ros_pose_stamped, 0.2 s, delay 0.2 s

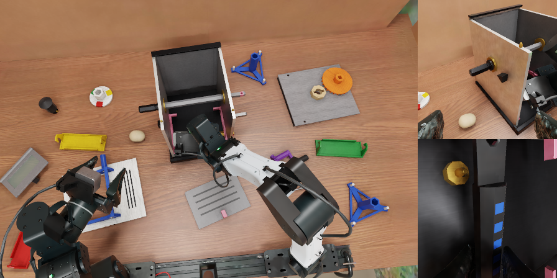R 391 -6 45, 57 21 -80, 82 -7 57, 18. L 248 209 272, 86 -45 -24, -47 -88 -4, 69. Camera 54 -9 947, 34 -2 -94, -9 -100 -1
right_pose: {position: {x: 0.3913, y: -0.0062, z: 0.0449}, orientation: {x: 0.670, y: 0.670, z: 0.289, w: 0.134}}
right_gripper: {position: 0.0184}
left_pose: {position: {x: 0.2480, y: 0.2091, z: 0.2724}, orientation: {x: 0.761, y: -0.204, z: 0.601, w: 0.136}}
left_gripper: {position: 0.0693}

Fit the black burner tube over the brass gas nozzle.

right_pose: {position: {x: 0.3880, y: -0.0083, z: 0.0392}, orientation: {x: 0.671, y: 0.672, z: 0.284, w: 0.135}}
right_gripper: {position: 0.0000}
left_pose: {position: {x: 0.2479, y: 0.2089, z: 0.2722}, orientation: {x: 0.761, y: -0.205, z: 0.601, w: 0.137}}
left_gripper: {position: 0.0700}
